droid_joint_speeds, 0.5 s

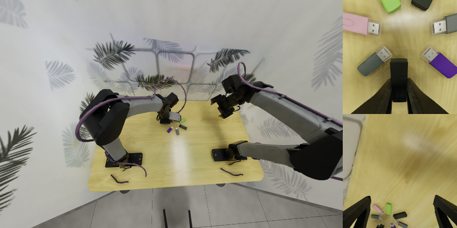R joints 14 74 58 -59 0 77, 252 -250 141, 23 5 -97, -87 -44 -23, 79. L joints -45 106 64 -41 4 49, 235 57 32, 4 -13 -99, -100 8 -5, 17. Camera -46 61 645, 48 -5 -88, -5 -100 3

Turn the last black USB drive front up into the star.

[0.00, 0.00, 0.00, 0.00, 0.00, 0.00, 0.11, -0.02, 0.03, 0.00, 0.01, 0.00, -0.02, 0.89]
